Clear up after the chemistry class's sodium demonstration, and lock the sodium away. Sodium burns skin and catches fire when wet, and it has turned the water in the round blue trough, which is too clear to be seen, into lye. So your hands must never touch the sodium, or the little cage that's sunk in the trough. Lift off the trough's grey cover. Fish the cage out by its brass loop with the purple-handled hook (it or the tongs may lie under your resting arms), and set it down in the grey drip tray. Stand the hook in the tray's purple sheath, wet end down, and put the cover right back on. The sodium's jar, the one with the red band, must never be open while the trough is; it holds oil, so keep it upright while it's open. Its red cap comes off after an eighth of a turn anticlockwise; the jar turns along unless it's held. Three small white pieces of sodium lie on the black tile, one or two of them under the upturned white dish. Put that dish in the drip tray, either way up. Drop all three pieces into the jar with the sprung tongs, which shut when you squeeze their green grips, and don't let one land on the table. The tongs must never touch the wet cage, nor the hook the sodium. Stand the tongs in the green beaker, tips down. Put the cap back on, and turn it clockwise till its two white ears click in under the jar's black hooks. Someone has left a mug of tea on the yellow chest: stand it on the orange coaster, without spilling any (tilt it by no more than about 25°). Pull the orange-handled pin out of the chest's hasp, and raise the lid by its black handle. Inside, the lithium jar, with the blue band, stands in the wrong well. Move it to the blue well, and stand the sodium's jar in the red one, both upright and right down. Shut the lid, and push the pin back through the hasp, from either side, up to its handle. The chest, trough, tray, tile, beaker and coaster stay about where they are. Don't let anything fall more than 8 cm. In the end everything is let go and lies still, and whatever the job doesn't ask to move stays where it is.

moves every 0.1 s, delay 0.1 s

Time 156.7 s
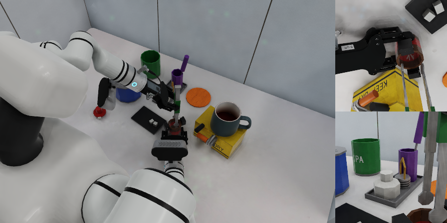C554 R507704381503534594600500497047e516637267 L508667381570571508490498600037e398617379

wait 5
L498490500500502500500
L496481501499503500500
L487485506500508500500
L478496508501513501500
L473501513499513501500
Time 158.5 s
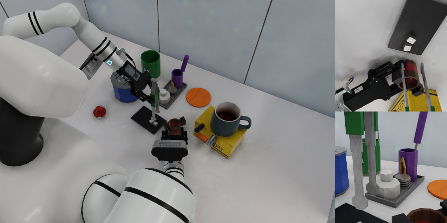C554 R507704381503534594600500497047e516637267 L490666386565572475537499593037e388607386

L499505499499503500500
L500505500500504500500
L499507501499504500500
L501506499499504500500
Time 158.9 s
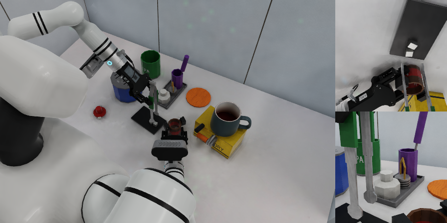C554 R507704381503534594600500497047e516637267 L489668386563572470543499590037e390608386

L500507499499504500500
L500505499500505500500
L500503500
hold
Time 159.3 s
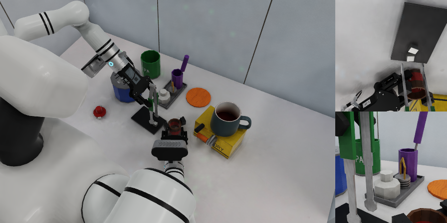C554 R507704381503534594600500497047e516637267 L489671386561572466549500587037e394608386

hold
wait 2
L501506500
L501512500500499499500
L501514500
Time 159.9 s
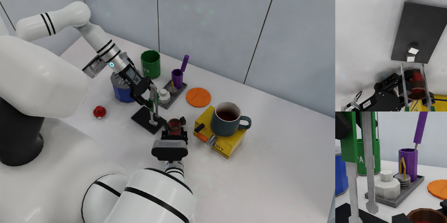C554 R507704381503534594600500497047e516637267 L490672386561571466549499587037e394608386

L499515500
L500511500
L500509500
L500505501
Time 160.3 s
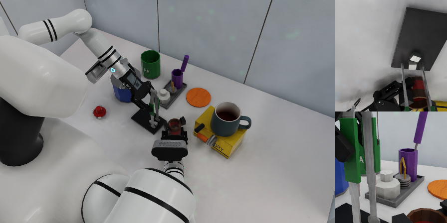C554 R507704381503534594600500497047e516637267 L490677386562571466549499587037e395611384

L500502501
L500501501500500500484
L499501500500500500484
L500500500500500500490
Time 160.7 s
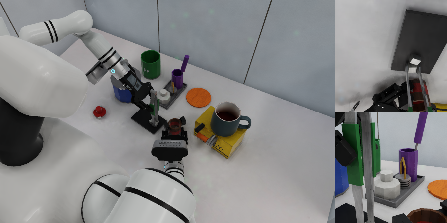C554 R507704381503534594600500497047e516637267 L490678386562571466548499587031e395611384

L500500500500500500492
L500500500500500500492
L500500500500500500492
L500494500
L500488500
L500485501
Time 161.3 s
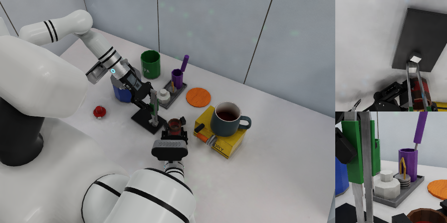C554 R507704381503534594600500497047e516637267 L490677385562571466548500587030e395611384

L499485502
L499491502
L500497502
hold
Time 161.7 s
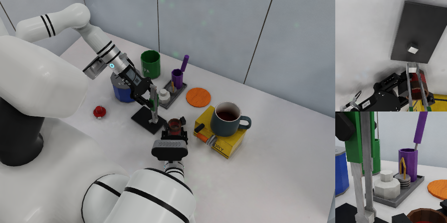C554 R507704381503534594600500497047e516637267 L490672386562571466549499587030e394609385

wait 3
L503491499500494500490
L507482498500487500490
L510477498501484499490
L510476499502483499490
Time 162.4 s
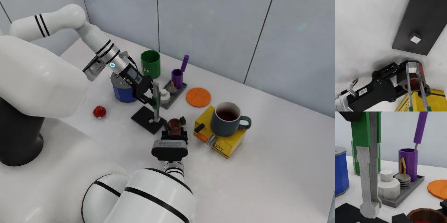C554 R507704381503534594600500497047e516637267 L492667384565571473536501593030e390608385

L516483497502483499490
L521491495502484500490
L515495495502492499490
L516496494503494498490
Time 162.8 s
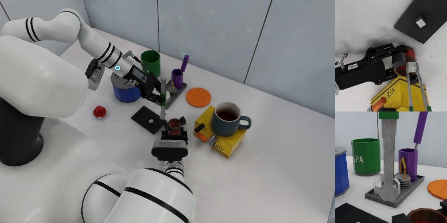C554 R507704381503534594600500497047e516637267 L498662383569571491512501599030e389608386

L515502496501490500490
L516500490501493499490
L511500494501496499490
L505504496
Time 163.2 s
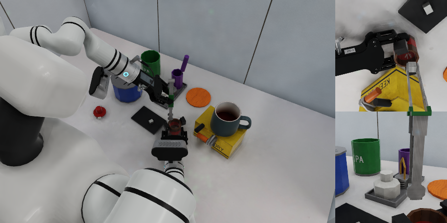C554 R507704381503534594600500497047e516637267 L504662382570571500500500600030e393610384

L502506498
L501507499500499500490
L502507499
L502507499
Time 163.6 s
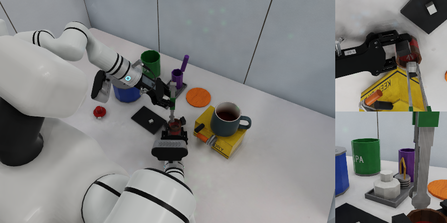C554 R507704381503534594600500497047e516637267 L505664381570571501499499600030e394612383

L502507499
L501505499
L501502499
hold
